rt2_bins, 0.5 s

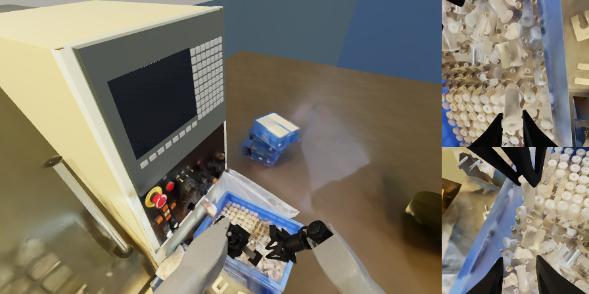R 516 -98 219, 4 73 -69, 98 -16 -11, 30. L 542 3 212, 18 -27 -94, -69 64 -32, 19. Base. Camera 155 61 1049, 76 1 -65, -1 -100 -3

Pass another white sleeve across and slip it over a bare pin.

0 120 132 130 89 132 98 165 152 158 113 188 134 162 219 128 128 128
